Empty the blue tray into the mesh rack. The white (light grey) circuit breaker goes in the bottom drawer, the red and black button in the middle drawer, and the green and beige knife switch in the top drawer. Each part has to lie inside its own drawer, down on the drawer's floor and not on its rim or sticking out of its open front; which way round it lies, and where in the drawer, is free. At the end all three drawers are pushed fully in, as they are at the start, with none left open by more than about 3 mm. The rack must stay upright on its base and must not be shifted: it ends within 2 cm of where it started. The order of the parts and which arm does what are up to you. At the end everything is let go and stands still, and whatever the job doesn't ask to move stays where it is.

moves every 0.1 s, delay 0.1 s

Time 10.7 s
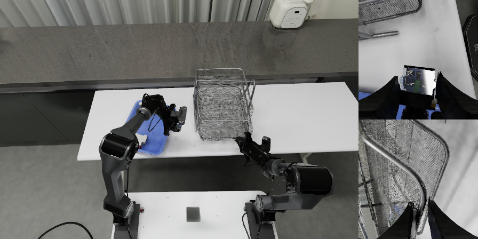C556 R565716367469546583514589456012 L494707378537593505480513403036

R500503490 L530475492
R500503489 L535472492503499499490
R500503491 L528476494503499499490
R500503492 L529478495503499499490
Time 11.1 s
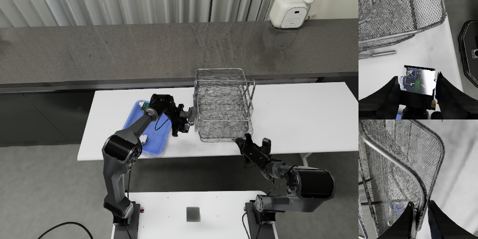C556 R565716365469546583514589456012 L504702373537593504480513403036

R500504492 L533480495503498499490
R501504491 L539479496504498499490
R501504492 L531485497503498499490
R501504492 L532490500503498498490
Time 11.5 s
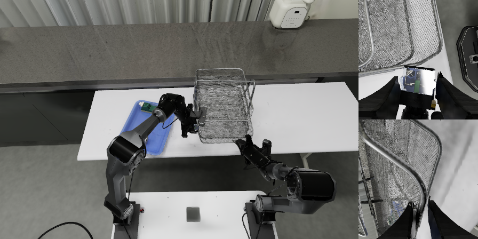C556 R565716363468546583514589456012 L514697369537593505479513403036

R501504492 L537493502503498498490
R501504491 L543493504504498497490
R500504492 L534492503504499497490
R501504493 L534496504505499497490
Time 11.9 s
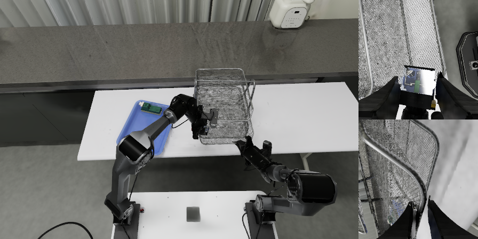C556 R565716362468546583513589456012 L524698368537593505480513403036

R501504493 L536500507505498497490
R501504493 L539502509505498497490
R500504494 L533498508505498496490
R500504495 L522501509505498497490
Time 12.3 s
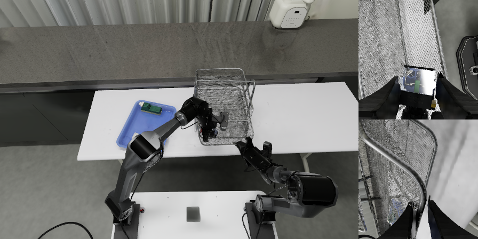C556 R565716361468546583513589456012 L534701367536593504479512403036

R500504496 L513503509505498497490
R501504496 L510504511505498497490
R501504496 L508503510505498497490
R500504496 L507502508505498497490
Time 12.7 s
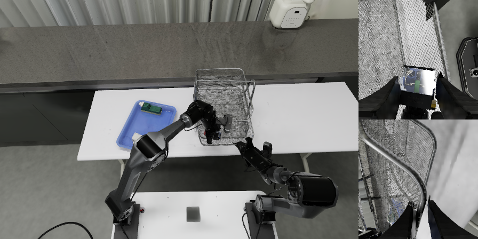C556 R565716360468546583513589456012 L539707367535593504480511403036

R500504497 L507501508505499497490
R500504498 L507498508505499497490
R500503498 L507498508505499497490
R500503498 L506497507505499497490
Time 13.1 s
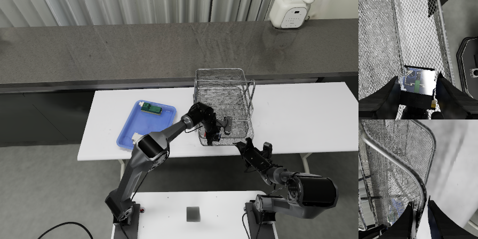C556 R565716360468545583514589457012 L539711367535594503480511403036

R501503499 L506497507505499497490
R500503499 L505497506505499498490
R500503499 L505496506504499498490
R500503499 L504496506504499498490
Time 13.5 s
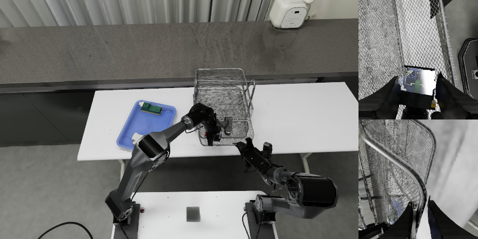C556 R565716360468545583514589457012 L540712367536593504480512403036

R501502499 L503496506504499498490
R500502499 L504496506504499498490
R500502499 L503496505504500498490
R500502499 L503496505503500499490
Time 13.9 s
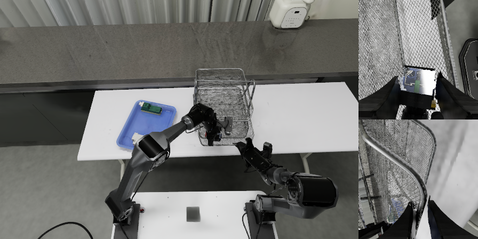C556 R565716360469545583514589457012 L540712367536593505481513403036

R500502499 L501496504
R500502499 L501496503
L501497503
L501497503
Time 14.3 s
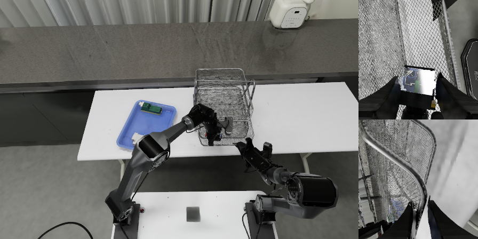C556 R565716360469545583514589457012 L541712368536593506480514403036

L501497502
L501497502
L501497501
L500497501
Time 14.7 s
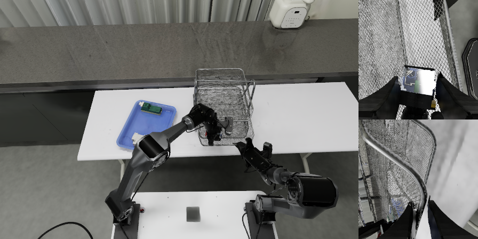C556 R565716360469545583514589457012 L541712368536593507480515403036

L500498500
L500498500
L501498499
L501498500
L500498500
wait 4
R500499500 L500499499500500499524
R500498500 L500499499500500499524
L497485498500499499519
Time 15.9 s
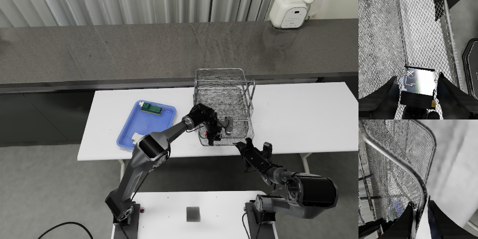C556 R565716360469545583514589457012 L541712368536593507480515403039

L493472497
L490461496
R501498509 L478465494499493500505
R501498519 L466473493497488501505
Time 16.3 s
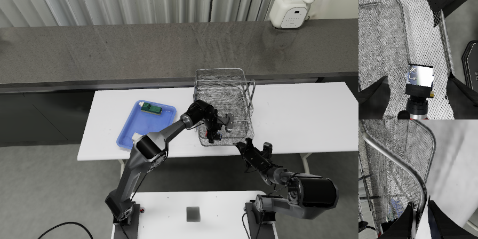C556 R565716360469546583515589457012 L541704367538592508481516403058

R500498523 L465485493497487502500
R500497527 L461497494496484503506
R500497530 L457505493496482503506
R500497526 L463507495497484502500
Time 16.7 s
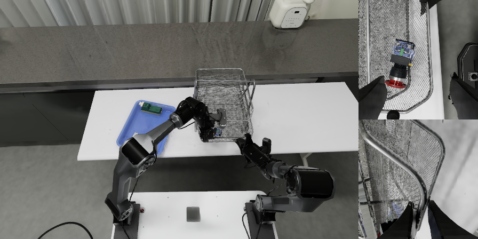C556 R565716366468546583515589456012 L529695364537592511496513401066

R500497527 L462509499497483501505
R500497529 L460511500497482502505
R500497526 L465512502497485502500
R500497521 L463513503497484502505
